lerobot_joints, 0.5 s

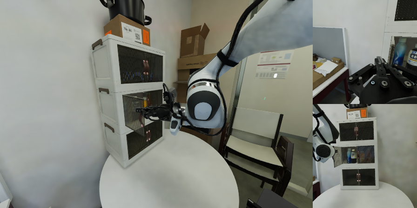R joints -13 -9 20 -146 141 125 27, 586 180 468, 79 61 -2, 61 -79 2, 0. Camera 164 339 612, 82 -51 -25, -53 -85 -1
{"j1.pos": -12.9, "j2.pos": -9.5, "j3.pos": 20.2, "j4.pos": -146.3, "j5.pos": 140.9, "j6.pos": 125.5, "j7.pos": 27.4, "grip.pos": 0}

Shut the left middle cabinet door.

{"j1.pos": -18.6, "j2.pos": 1.8, "j3.pos": 15.1, "j4.pos": -133.7, "j5.pos": 138.5, "j6.pos": 127.2, "j7.pos": 27.2, "grip.pos": 0}
